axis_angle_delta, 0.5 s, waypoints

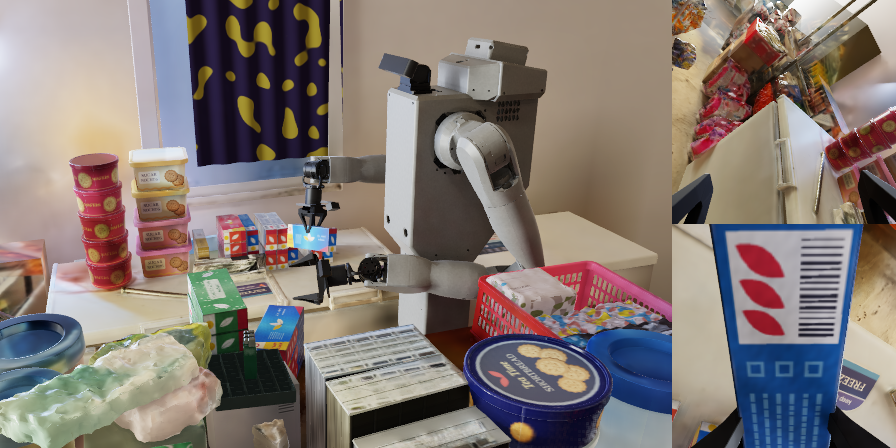R 265 -410 13, 14 24 -96, 85 47 24, 38. L 464 48 48, 95 -29 -13, -9 -64 76, 89. Camera 926 1636 820, -32 -88 -34, -94 34 0

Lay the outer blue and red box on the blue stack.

right position: 12.4 15.9 2.5; rotation: 0.31 -0.41 0.86 21.5; gripper: 0.0
left position: -0.1 -0.3 0.0; rotation: -0.37 0.86 -0.35 0.1
